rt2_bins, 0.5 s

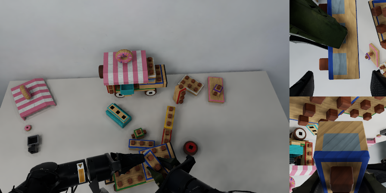R 171 -23 198, 60 56 -58, -66 75 4, 31. L 189 31 214, 25 -93 -25, 31 33 -89, 56. Camera 14 15 800, 54 -3 -84, -5 -100 0

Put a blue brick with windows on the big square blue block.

0 128 128 128 128 128 128 255 158 140 155 123 113 160 108
